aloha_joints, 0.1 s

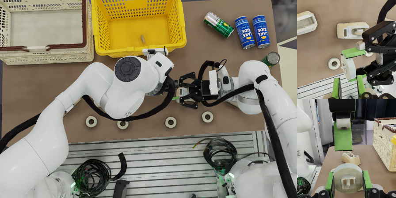R joints 14 -15 -4 -159 98 97 -145, 335 -90 216, 0 100 0, 100 0 0, 43. L joints -69 -9 17 -118 -10 124 -46, 331 -64 269, 0 -32 -95, 0 -95 32, 24. Camera 112 1 1420, 17 0 -99, -6 -100 -1
[-1.199, -0.160, 0.289, -2.055, -0.171, 2.168, -0.802, 0.27, 0.237, -0.257, -0.066, -2.784, 1.717, 1.688, -2.533, 0.49]

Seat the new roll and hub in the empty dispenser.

[-1.209, 0.014, 0.258, -1.780, -0.048, 1.893, -0.913, 0.27, 0.237, -0.257, -0.066, -2.784, 1.717, 1.688, -2.533, 0.03]
